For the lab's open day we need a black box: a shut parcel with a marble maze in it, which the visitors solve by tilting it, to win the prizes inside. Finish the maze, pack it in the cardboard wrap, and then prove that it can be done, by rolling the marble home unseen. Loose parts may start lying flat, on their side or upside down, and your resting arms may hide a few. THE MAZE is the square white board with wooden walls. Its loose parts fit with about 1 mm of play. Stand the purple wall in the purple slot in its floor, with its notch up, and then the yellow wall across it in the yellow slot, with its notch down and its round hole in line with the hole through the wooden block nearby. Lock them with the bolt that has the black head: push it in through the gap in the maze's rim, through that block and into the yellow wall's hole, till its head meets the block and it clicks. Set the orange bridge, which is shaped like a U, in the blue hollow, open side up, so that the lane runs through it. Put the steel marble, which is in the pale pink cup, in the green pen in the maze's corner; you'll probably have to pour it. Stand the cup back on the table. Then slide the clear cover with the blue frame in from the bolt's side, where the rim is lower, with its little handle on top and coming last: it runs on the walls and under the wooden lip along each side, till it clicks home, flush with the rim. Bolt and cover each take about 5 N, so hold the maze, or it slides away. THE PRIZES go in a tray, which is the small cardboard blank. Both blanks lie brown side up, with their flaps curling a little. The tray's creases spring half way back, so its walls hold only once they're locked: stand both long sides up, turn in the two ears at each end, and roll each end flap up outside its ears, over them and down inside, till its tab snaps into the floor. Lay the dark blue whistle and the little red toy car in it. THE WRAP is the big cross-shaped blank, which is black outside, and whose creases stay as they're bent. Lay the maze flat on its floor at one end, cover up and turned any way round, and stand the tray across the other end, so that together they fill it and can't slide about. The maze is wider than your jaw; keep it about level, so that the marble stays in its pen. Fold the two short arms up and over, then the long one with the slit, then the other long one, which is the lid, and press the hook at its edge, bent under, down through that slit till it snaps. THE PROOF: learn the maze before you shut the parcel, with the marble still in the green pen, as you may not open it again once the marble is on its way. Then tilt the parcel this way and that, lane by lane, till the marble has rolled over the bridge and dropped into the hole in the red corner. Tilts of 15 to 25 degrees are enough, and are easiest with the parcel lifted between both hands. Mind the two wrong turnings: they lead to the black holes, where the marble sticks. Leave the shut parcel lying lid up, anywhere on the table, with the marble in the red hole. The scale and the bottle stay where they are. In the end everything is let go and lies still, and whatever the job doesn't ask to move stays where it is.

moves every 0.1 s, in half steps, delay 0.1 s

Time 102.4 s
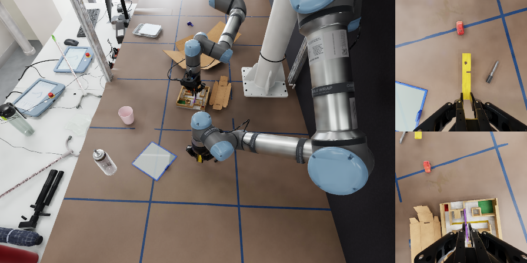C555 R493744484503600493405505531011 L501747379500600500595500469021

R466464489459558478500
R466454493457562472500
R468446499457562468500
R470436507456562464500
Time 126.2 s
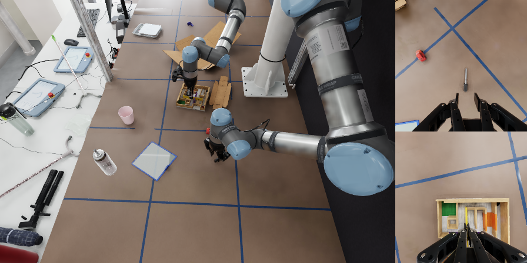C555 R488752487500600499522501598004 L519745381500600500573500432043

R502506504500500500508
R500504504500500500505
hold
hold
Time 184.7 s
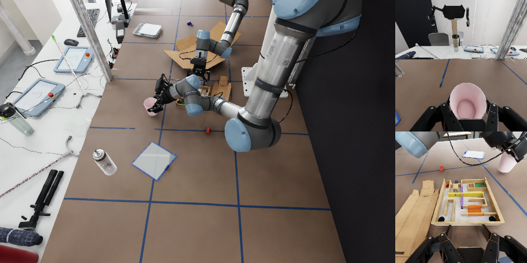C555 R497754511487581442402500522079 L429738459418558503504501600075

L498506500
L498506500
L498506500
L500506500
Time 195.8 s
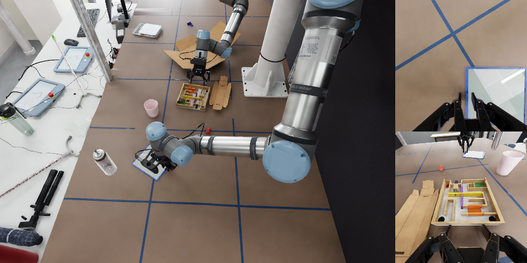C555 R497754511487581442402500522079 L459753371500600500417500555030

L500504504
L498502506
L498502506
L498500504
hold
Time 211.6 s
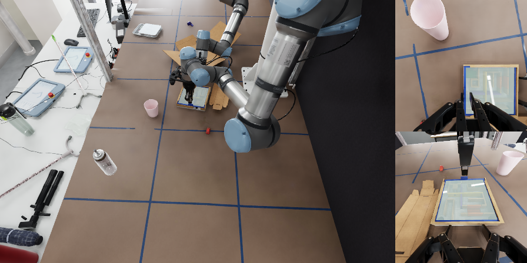C555 R497754511487581442402500522079 L487741470500600500522500597020

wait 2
R500488502500500500464
R500476504500500500464
R500466508500500500464
R500460512
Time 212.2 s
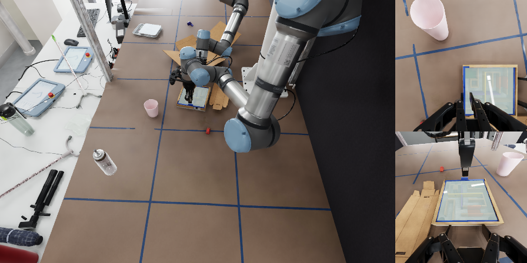C555 R497753510487581442402500522075 L487741470500600500522500597020

R499456514502502500472
R499454514502502502488
R499456514
R498456512
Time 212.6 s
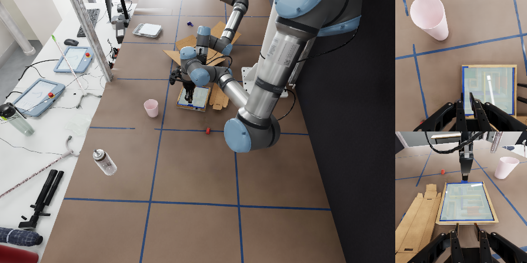C555 R497748511487581442402500522043 L487741470500600500522500597020

R498456510
R498454508
R498452508
R498452508
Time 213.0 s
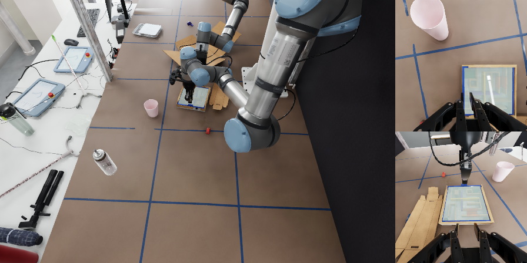C555 R497742512486581443403499522043 L487741470500600500522500597020

R498452508
R498454506
R498466506
R498478506
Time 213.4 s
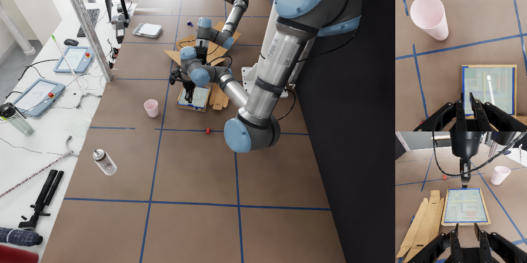C555 R497737512486581443403499522043 L487741470500600500522500597020

R498488504
R498494504
R498498504
R498500504
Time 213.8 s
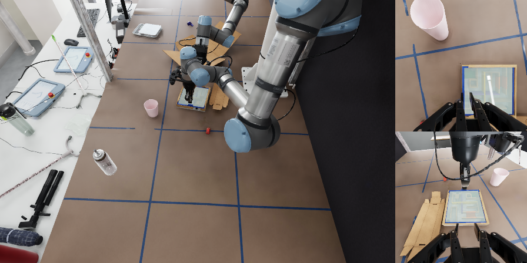C555 R497734513486581443403499522043 L487741470500600500522500597020

hold
hold
hold
hold
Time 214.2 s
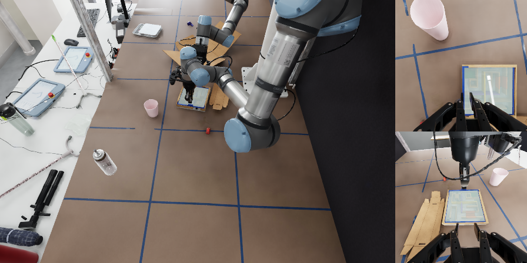C555 R497734513486581443403499522043 L487741470500600500522500597020

R502506508
R511514532502504496500
R527526569506508492500
R547538616510514488500
R569546665515518483500
R591550710519524479500
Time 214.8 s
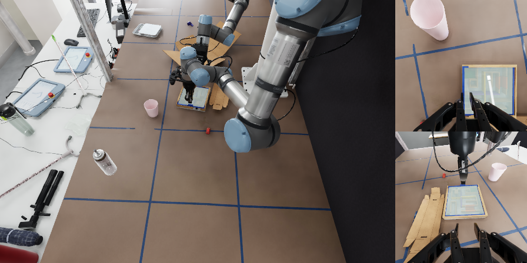C555 R499737521487582445403501525043 L487741470500600500522500597020

R610544750523528477500
R590530702519524481500
R601518724523526481500
R614500744525530479500
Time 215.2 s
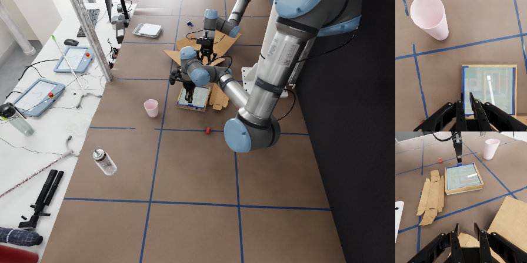C555 R510743547489588453407507535043 L487741470500600500522500597020

R592494696521524483500
R609476724523528481500
R620454739527532481500
R598458692521526485500
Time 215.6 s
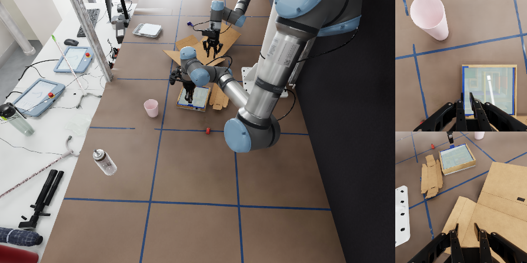C555 R522742574491593463412510546043 L487741470500600500522500597020

R609436710525530485500
R615412716527532485500
R591424668523526487500
R599404676525528487500
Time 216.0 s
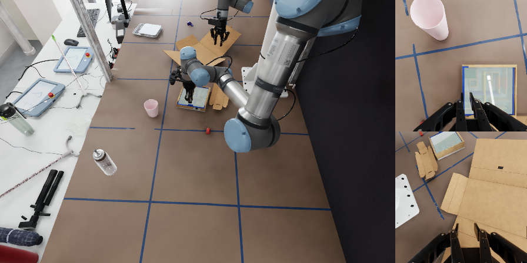C555 R535735599493596474419510558043 L487741470500600500522500597020

R599386672527530487500
R603368672529532487500
R601356664529532487500
R592356642528530489500
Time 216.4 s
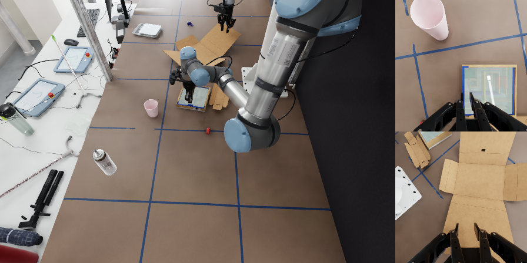C555 R547723621496599486427507568043 L487741470500600500522500597020

R577366617526526491500
R562386588520522493500
R542414560516516495500
R528444537510510498500
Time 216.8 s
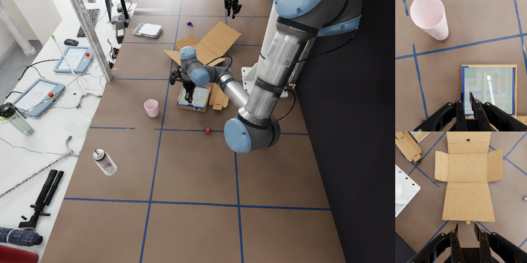C555 R556707636499600497436502577043 L487741470500600500522500597020

R517468519506506498500
R508484510
R504492504
R504496502
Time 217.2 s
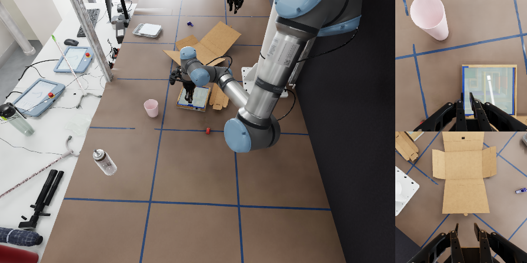C555 R559702640500600500438500579043 L487741470500600500522500597020

hold
hold
hold
hold
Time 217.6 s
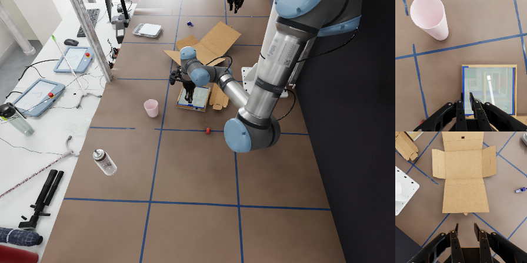C555 R559701640500600500439500579043 L487741470500600500522500597020

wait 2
R498512498
R498524500
R498536500
R498546500
R498550500
R498550498
